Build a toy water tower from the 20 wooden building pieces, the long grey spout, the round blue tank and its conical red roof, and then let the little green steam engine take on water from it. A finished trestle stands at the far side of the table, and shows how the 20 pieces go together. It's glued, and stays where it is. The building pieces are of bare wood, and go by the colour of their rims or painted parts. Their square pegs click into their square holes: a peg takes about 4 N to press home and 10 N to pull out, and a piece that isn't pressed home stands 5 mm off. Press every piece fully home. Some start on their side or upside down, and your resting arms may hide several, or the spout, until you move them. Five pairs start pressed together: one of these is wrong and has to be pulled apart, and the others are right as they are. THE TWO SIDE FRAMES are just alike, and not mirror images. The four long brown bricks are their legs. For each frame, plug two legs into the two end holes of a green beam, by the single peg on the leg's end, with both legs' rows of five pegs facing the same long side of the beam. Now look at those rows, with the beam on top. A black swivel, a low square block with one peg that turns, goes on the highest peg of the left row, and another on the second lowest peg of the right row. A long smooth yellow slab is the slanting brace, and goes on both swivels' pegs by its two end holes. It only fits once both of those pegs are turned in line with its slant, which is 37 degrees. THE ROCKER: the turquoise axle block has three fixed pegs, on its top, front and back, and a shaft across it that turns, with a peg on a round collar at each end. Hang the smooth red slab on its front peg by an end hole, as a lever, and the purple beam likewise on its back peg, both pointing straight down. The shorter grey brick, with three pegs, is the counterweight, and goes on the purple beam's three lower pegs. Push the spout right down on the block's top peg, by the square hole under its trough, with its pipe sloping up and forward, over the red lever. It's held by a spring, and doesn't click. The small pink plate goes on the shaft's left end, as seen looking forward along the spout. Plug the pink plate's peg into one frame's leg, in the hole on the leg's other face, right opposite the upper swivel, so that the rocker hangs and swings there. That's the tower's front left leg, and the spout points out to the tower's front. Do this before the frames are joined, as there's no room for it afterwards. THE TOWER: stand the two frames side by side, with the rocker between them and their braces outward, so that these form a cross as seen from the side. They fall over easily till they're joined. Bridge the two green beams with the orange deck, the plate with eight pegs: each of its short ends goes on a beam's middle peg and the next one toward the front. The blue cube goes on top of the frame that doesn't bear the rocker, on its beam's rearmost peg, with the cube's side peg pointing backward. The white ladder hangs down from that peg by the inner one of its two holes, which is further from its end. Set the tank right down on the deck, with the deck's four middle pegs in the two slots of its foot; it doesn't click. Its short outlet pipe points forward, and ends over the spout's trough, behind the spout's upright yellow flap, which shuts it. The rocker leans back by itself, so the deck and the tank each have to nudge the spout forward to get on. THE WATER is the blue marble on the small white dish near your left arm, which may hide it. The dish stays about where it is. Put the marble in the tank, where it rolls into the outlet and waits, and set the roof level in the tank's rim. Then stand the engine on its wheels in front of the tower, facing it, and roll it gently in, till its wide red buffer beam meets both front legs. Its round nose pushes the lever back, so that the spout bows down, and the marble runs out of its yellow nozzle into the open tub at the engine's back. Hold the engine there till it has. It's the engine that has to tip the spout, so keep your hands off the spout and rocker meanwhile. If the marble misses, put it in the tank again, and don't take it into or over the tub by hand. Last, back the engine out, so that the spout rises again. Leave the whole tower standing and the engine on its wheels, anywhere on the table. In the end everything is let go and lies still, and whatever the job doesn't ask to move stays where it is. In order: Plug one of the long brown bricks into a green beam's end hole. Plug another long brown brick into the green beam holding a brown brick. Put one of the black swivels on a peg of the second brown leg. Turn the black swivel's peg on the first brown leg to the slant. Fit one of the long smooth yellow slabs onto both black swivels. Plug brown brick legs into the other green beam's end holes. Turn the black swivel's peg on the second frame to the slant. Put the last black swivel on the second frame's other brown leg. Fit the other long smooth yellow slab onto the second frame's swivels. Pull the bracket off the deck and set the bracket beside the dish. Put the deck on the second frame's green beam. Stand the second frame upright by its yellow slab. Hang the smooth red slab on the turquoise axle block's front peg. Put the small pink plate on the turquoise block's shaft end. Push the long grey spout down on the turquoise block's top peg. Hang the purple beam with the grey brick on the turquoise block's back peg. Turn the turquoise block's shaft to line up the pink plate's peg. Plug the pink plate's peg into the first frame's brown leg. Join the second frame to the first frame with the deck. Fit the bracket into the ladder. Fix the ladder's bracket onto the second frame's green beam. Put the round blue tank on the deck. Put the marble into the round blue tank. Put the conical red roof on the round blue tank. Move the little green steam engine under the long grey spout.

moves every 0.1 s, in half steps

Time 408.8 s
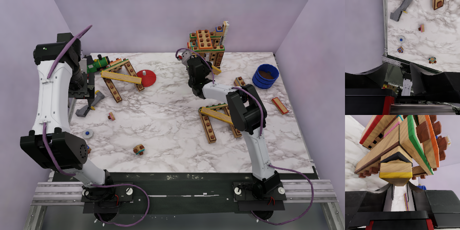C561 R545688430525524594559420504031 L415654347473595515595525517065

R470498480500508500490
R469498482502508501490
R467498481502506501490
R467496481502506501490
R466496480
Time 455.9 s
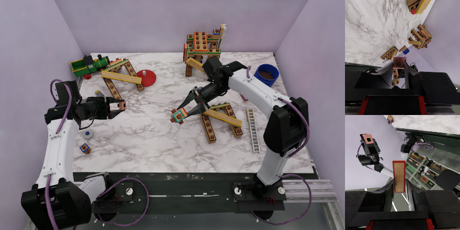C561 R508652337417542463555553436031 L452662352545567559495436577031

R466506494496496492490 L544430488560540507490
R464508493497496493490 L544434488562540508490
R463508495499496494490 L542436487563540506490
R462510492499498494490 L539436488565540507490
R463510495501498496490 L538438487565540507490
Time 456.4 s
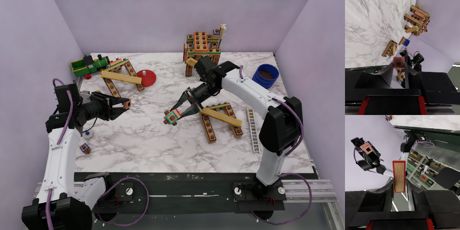C561 R502651335419542459558551437031 L458654349555553565509419558031

R461510493501498496490 L539438485565540510490
R462510496502498494490 L538440482567540511490
R460510495502498494490 L535440480569540512490
R460510495501498496490 L534442477569540512490
R460510495501498496490 L534444474569538512490
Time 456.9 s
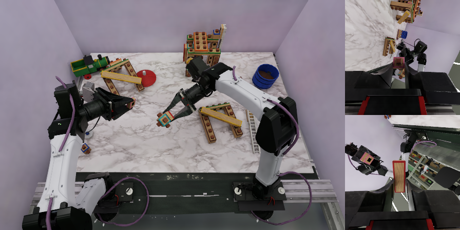C561 R495651333421543457561550438031 L464648346566536566522407528031

R462510496502498497490 L534446470569538512490
R461510498502498497490 L534448467570538513490
R460508495 L530448465570538513490
R461506498502498497490 L532450463570538513490
R464504500 L528456461568536514490
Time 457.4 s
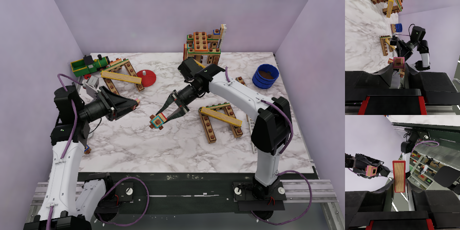C561 R489651331422543455562550440031 L469642342576521562529404497031

R471506504 L525462466557528512490
R479508506 L521470468549522509490
R485508504 L519476472542518509490
R487508506 L518482473538516508490
R487506506 L517482475536514507490
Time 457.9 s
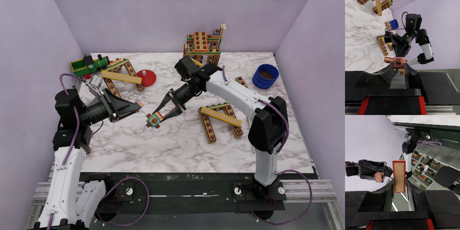C561 R487650332422543455562550440031 L473640338581514557531408478031

R487508506 L517484475534514506490
R488508504 L517486475533514508490
R489510502 L513484480530512505490
R490510501 L510484485527510506490
R491512499 L505486489524508504490
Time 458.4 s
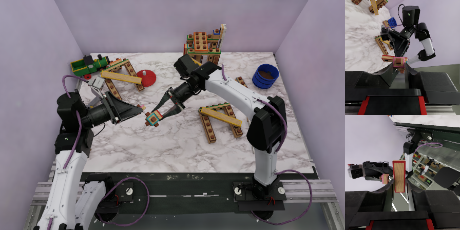C561 R486650333421543456562551440031 L475640335583512555532410471031

R492512497 L504486491521506504490
R492512497 L504486491521506504490
R494512498 L504486491521506504490
R494510498 L504486491518506502490
R498508499 L502490494513504502490
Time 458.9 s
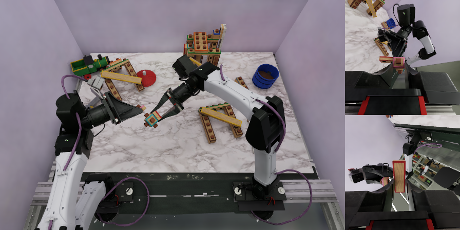C561 R485651333422544455563550440031 L475639334584509554532413464031

L501496498507502500490
hold
hold
hold
hold
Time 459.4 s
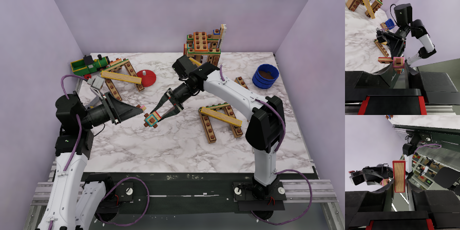C561 R485651333422545456563550440031 L475638334584507553532414461031

R500498500 L503502502496500499490
R502498501 L508502503494500498490
L510504499494500498490
L509504497
L506506499496496499490
L504508501496494499490
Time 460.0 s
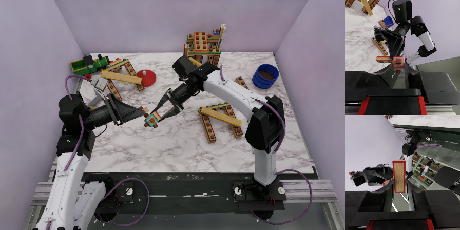C561 R485651333423545455563549440031 L477639333586508551531414460031

L502506501496494499490
L502506501496494499490
L501506503496494499490
L501506503494494498490
L501506503494496498490
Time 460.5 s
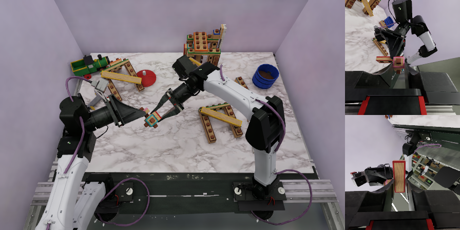C561 R485651332423545455563549440031 L478640332585508552532414460031

L501506503494496498490
L501504503494496498490
L501504503494498498490
L499504502494498498490
L499504502
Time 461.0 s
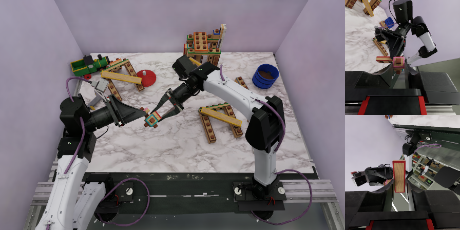C561 R485651333423545455563549440031 L478640333585508553532414461031

hold
hold
R501488506501500506490 L503510492493504500490
R502478511499502509490 L507516486489508498490
R502478508499502509490 L507516486489508498490
R501476506499500509490 L504518486487506498490
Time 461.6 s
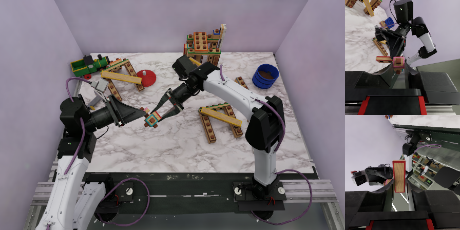C561 R485651333423545455563549440031 L478640333584508553532413462031

R501474506499500512490 L503518488487506498490
R501472506499500512490 L503520488487506498490
R502470504499500512490 L503520488485504497490
R502468504498500513490 L502522489487504498490
R502466504498500513490 L502520489487506498490
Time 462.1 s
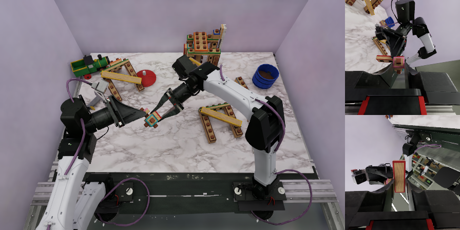C561 R485651333423545455563550441031 L478640332584508554531412464031

R501472503498500511490 L503514488491506499490
R501478503498500506490 L504510486493508500490
R499482502 L506508484494510498490
R499488502498500503490 L507506486496510499490
R501492503 L508502484498510499490
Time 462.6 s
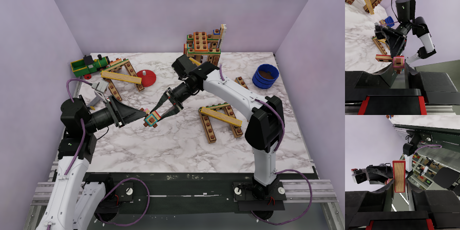C561 R485651333422545455563551441031 L478641332584508553530411465031

R501492503 L507502486497510501490
R501492503 L506504484497510501490
R501492503 L506504484497510501490
R501492503 L506502484497510501490
R501492503 L506502484497510501490
R501492503 L506502484498510499490
R501492503 L507502486498510499490
R501492503 L506502487498508499490
R501492503 L506502487498508499490
R501492503 L505502489498508499490
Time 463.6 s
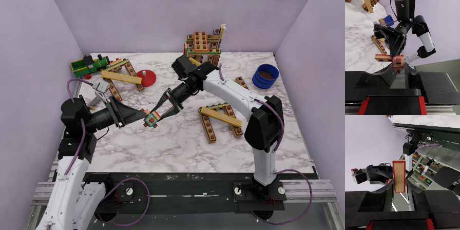C561 R485651333422544455563550441031 L478641332585508552530411465031

R501494503 L504502491498506499490
R501494503 L504502491
R501494503 L504502491
R501494503 L504502491
R499478516502504508490 L513514470491514499490
R496460528502506516490 L523528448483524496490
R494448534504508519490 L529536431479534498490
R492436541506508523490 L535548415474542499490
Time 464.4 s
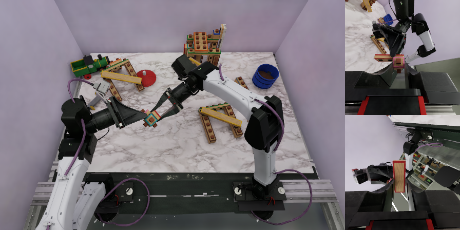C561 R484650333422543454563550440031 L479641331586508551530412463031

R492442541506508523490 L530544422468542498490
R491442539507508522490 L526542428460542495490
R491442539507510522490 L526542428455540492490
R491444539507510522490 L525542426454540486490
R492444538507508522490 L528546422455536485490
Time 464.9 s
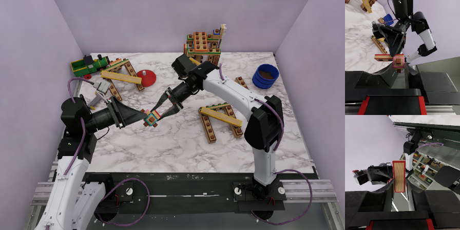C561 R485650333422543454563550440031 L479640331586508550531413461031

R492444538507508522490 L529548421458532484490
R490444537507508522490 L530550419462532489490
R489442538511508524490 L529552423466532494490
R491440539511508524490 L527546427462536496490
R491442539511508524490 L528544430460540495490
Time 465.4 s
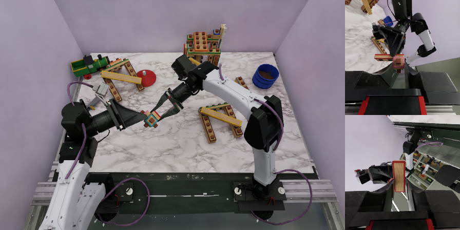C561 R485650332423543454563548439031 L479641330585506552530413462031

R491462528509506518490 L517532456468530498490
R494480516508502510490 L509518479478518497490
R495488511509502508490 L506514487482514498490
R499498502507500504490 L498502499489506498490
R501506496506498502490 L492494509494500498490
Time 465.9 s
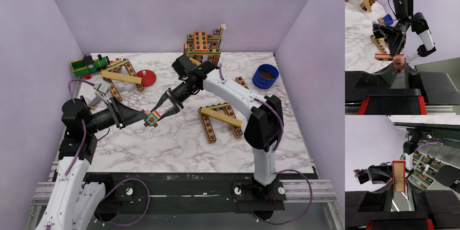C561 R485650333422543454563548439031 L479641331586508550530412463031

R502514489506496499490 L487488516498496499490
R504520486505494496490 L486482522501492498490
R507524483504494493490 L482478527504486501490
R508526481503494492490 L479474532507482500490
R506528480503494492490 L478472533509480501490
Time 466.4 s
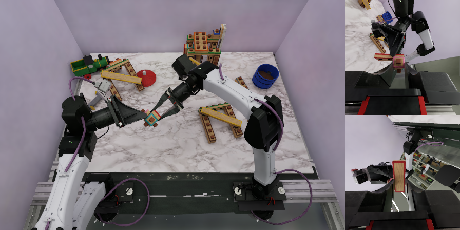C561 R485650333422543454563548439031 L479641331587508548528411464031

R508530481504494491490 L478474533516472501490
R508530481504494491490 L477474535522464503490
R508526484504494493490 L482478531519468503490
R508524488504496493490 L486484529513472502490
R507522493504498493490 L487490527509478501490
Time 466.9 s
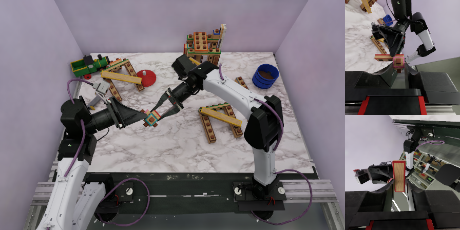C561 R485649332422541453563548439031 L479640330586507551530413462031

R507524497507498493490 L488494526506482499490
R508524496506498492490 L488494526506482499490
R506524494506498492490 L487496527504482501490
R506524494506498492490 L487494527506482499490
R506524494506498492490 L487494527506482499490
R506524494506498492490 L487494527506482499490
R508524496506498492490 L487494527507482500490
R506522494504500493490 L487492527507482500490
R505520496503500492490 L489490524504484501490
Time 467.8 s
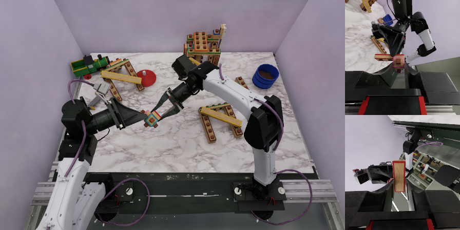C561 R485650332422543453563549440031 L479641330586507551530412462031

R505518496502500494490 L488490526504484501490
R505516496 L489488524504484501490
R505516496 L489488524506484502490
R503516495 L488488521506486502490
R503516495 L488490521506486502490
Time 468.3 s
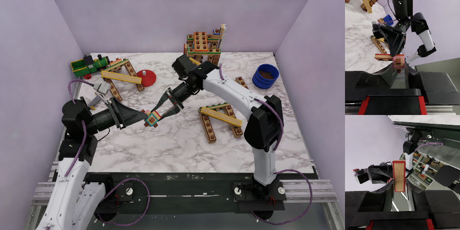C561 R485650333422543454563549440031 L479641331585507552530412463031

R504516493 L488488521506486502490
R504516493 L492492516503488502490
R504516493 L493494510502492501490
R504516493 L496496507501494503490
R504516493 L497500501498498503490
R504516493 L499500497
R504516493 L499500497494496506490
R504514493 L499498497493494507490
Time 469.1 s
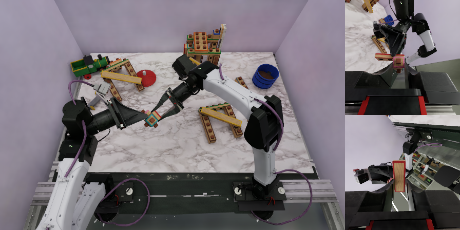C561 R485651333423543454563549440031 L479641331585509553531412464031

R503514492 L498498499491494511490
R502512494 L498494499491494511490
R502510494 L498492499491492511490
R502506497 L498488499492492512490
R502504497 L497486501494494508490
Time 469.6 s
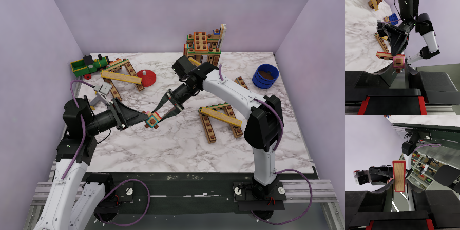C561 R485652332423544453564548440031 L480642330582516555536412471031

R501504498 L497484501498496506490
L497484501
L497482501
L497480501
L497480501
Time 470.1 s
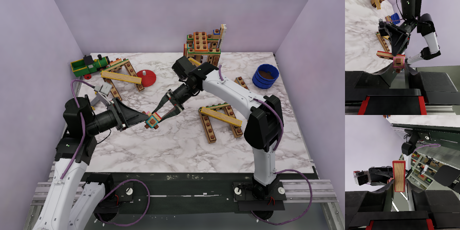C561 R485652332423544453564548440031 L480643330581519555538411474031

L497480501
L497480501
L497480501506500502520
L497480501506500502520
L497480501506500502519
R498490499 L501480496
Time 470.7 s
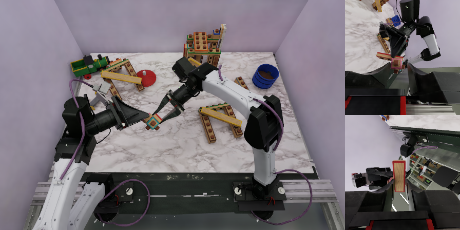C561 R486654332425547454565548441031 L479642331580518557539412474050

R496486499 L502486494
R496486499 L502492494
R496486499 L502494494
R496488499 L503496495
R496488499 L503496495
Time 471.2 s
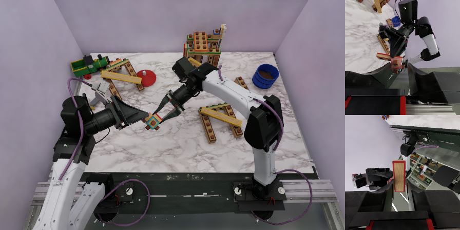C561 R486654332424546453565548441031 L479641331580518557540412473050

R497490501 L503498495
R497490501 L503498495
R497492501 L503500495
R497492501 L503500495
R499492502 L503500495
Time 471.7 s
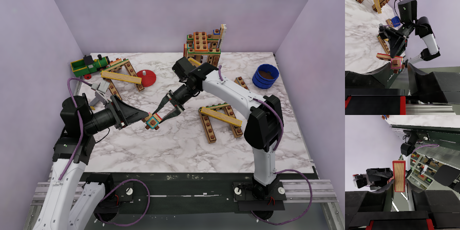C561 R486653332424545453565546440031 L479641331580518557540413472050

R499492502 L503500495
R499494502 L502500497
R499494502
R499496502
hold
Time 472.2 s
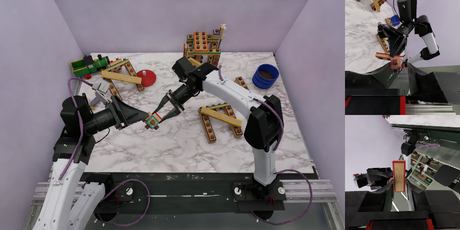C561 R486653332424545453565547440031 L479640330581518556539412472050

hold
hold
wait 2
L491498499
R502500501500500500490 L482496495
L477494492
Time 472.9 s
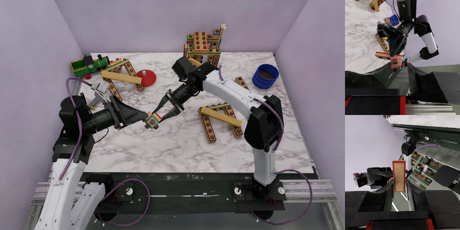C561 R486653332423545454564548440031 L478640330581517555538412471050

L473494490
L476498486
L478500486
L480504487
L481506485495500504500
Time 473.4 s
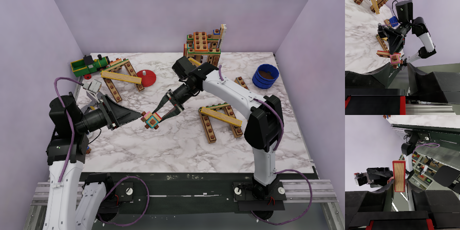C561 R486653332423545454564548440031 L473637329581515556537412470050

L480508487495500504500
L482508488495500504500
L483510489495500504500
L485512490493500503500
R504518505504500493490 L473522518498494511500
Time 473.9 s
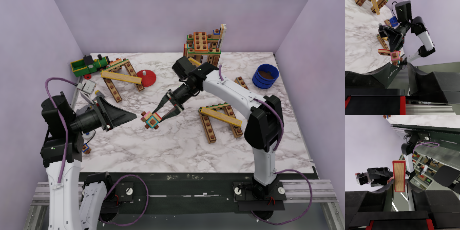C561 R486653332424545454564548440031 L470636327581516556539413468050

R506534509511500488490 L462530547501490520500
R507544514516500484490 L459534562505488525500
R509554518518500481490 L451540571506488530500
R512564522519500479490 L445546572510486535500
R513570523518500476490 L442544569512484537500
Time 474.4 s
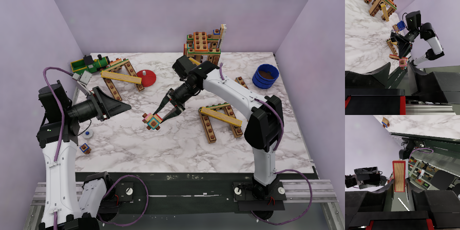C561 R487656334427554459568549445031 L463639339577522560549420466050

R517576525518500476490 L437550569512486539500
R518578527518498473490 L434554567509486540500
R518580527517498475490 L432552563511488541500
R521584526516498472490 L430554562508488542500
R522584524516496472490 L428558558508490542500
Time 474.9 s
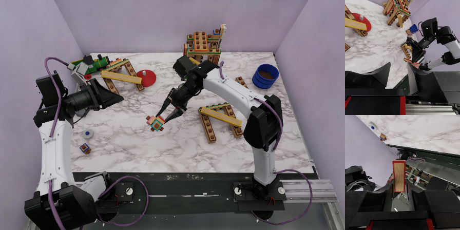C561 R490662337433565465572548450031 L453645351570530565563432463050

R525584524514496471490 L427560555506492542500
R527584525514496471490 L425562551504494541500
R528582526514494471490 L423564547503494543500
R529578524514494471490 L425564544502496540500
R532576524514494471490 L424568538500498540500
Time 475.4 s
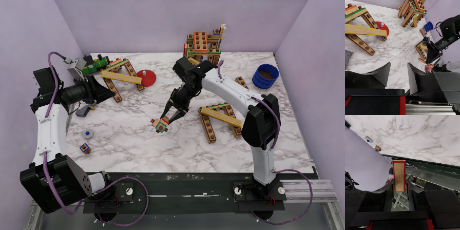C561 R494671340443578472580543457031 L440655363561540568577450460050

R535576523514492471490 L422570537500498540500
R537574524513492470490 L423570533500500540500
R539576524513492470490 L422572527498500539500
R541574522511492469490 L420570526497502541500
R542572520511490469490 L421570525495504540500
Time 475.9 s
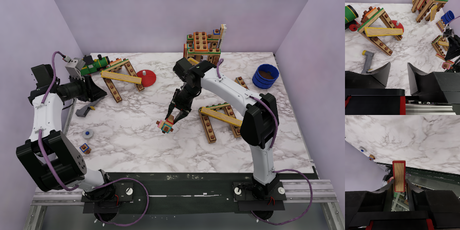C561 R499678343454586479586537464031 L427666372554549569584467458050

R544570520511490469490 L422572520493506539500
R546570521510490466490 L422578513492506538500
R546568521510490466490 L424578510492508538500
R549566520510488466490 L425580505490508537500
R551566522509488468490 L424580502490510537500
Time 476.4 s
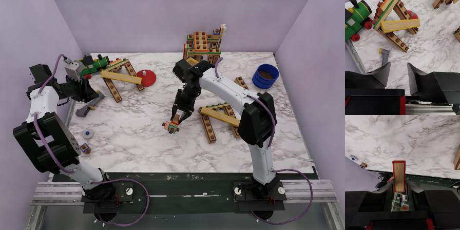C561 R505684346467593484592528471031 L414677378547558567587484453050

R552564520509488468490 L426578499490510534500
R553562521508488467490 L430578494488512533500
R554562519508488467490 L438572492487512530500
R551560517505488467490 L447564489490512527500
R544554513504490472490 L461550483488508521500
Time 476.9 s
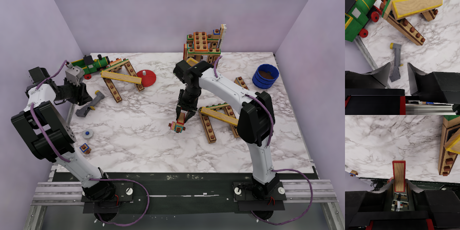C561 R511689350479597490596518478031 L402689381542565563585497447050

R538556511502490475490 L477544485487506516500
R533556508500492478490 L488540489488504511500
R530560505499492480490 L496540492489502509500
R529562503496494481490 L500540493488500507500
R531564501496494481490 L502536494491500506500
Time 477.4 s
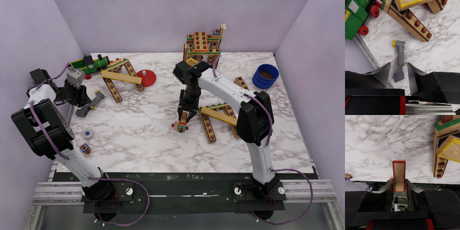C561 R513690351484598493597514481031 L400693382540567562584500446050

R530564498496496481490 L503540492489500505500
R530566498496496481490 L507544490488500504500
R529566500496496481490 L511548488486502503500
R523560501497496483490 L513542484486502503500
R522558500496496485490 L514538483486500503500
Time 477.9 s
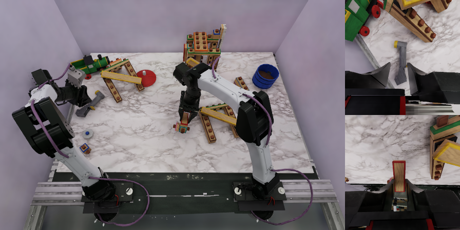C561 R515693351487599493598511482031 L399695383540567563584502445050

R521554497494496487490 L512532482486500503500
R521554497493496486490 L512532479486500503500
R521552497493496486490 L511532476484500502500
R521552497493498486490 L511532476484500502500
R519544496493498488490 L512528479487500501500
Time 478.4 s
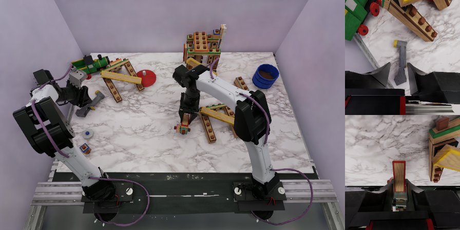C561 R516697351491599491598507483031 L399697383539569562584502445050

R514526497497498493490 L509522482488500499500
R506508499 L507514486491500499500
R499496502 L503506492
R497494501 L502500497
R498494499
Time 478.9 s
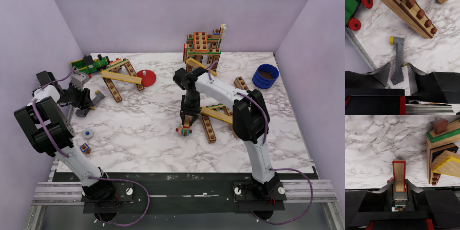C561 R518700351494599490599505484031 L400699381539572558584499446050

R498494499
R498494499 L501496503
R498494499 L499496504
R498494499 L499496504
R498494499 L499496504
R498494499 L499496504
R498494499 L498496503
R498494499 L498496503
R500494500 L498496503
R500494500 L498496503
R500494500 L498496503
R498494499 L498496503
R497496501 L498496503
R499496502 L499496502
R499496502
R498500499
R495506497501498498490
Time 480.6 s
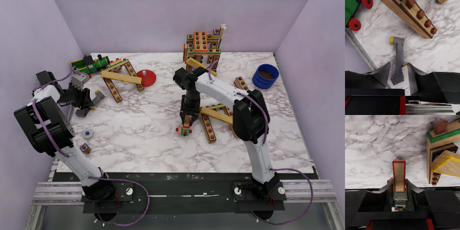C561 R518700351493599491599505484031 L400699381539572558584499445050

R496512495
R498518496
R496524495502498497490
R496522495
R495516497
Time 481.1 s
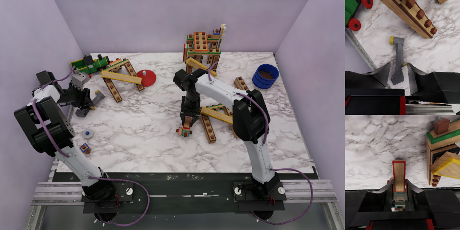C561 R518702351494599491599504484031 L400699381539572558584499445050

R493510500
R496508499
R497508498
R498506499
R501506498
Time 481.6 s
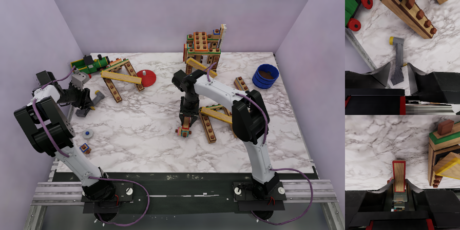C561 R517702351494600492599505486031 L401699381539571558584499445050

R501506498
R501504498
R501504498
R501504498
R501504498
R501504498
R501504498
R501504498
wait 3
R500502500498500499519
R500502500498500499519
R500502500500500500519
hold
